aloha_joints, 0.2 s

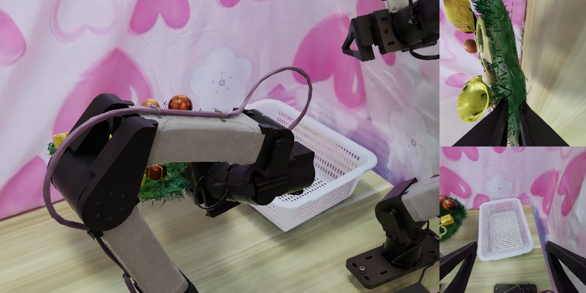R joints 23 45 89 -84 18 15, 154 -219 390, 80 0 -60, 0 -100 0, 90. L joints -79 70 48 -79 -64 -8, 178 110 205, 87 25 -43, -43 -5 -90, 10. Camera -502 380 752, 75 -36 -56, -44 -90 0
[-1.377, 1.214, 0.833, -1.375, -1.119, -0.139, 0.11, 0.401, 0.777, 1.558, -1.464, 0.312, 0.253, 1.00]

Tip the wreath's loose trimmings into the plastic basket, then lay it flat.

[-1.436, 1.349, 0.930, -1.041, -1.225, 0.076, 0.00, 0.401, 0.777, 1.558, -1.464, 0.312, 0.253, 1.00]
